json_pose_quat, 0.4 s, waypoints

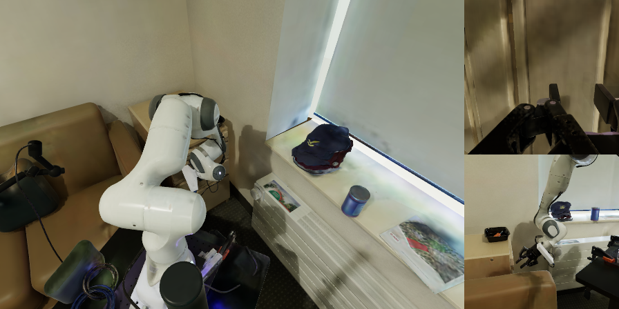R 560 281 -118, 39 71 -58, 31 50 81, 40. Camera -252 -319 938, 66 29 -70, 40 -92 0
{"arm": {"position": [0.560, 0.281, -0.118], "rotation": [0.107, 0.234, 0.859, 0.443], "gripper": 0.040}}

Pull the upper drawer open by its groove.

{"arm": {"position": [0.559, 0.283, -0.112], "rotation": [0.117, 0.232, 0.856, 0.448]}}
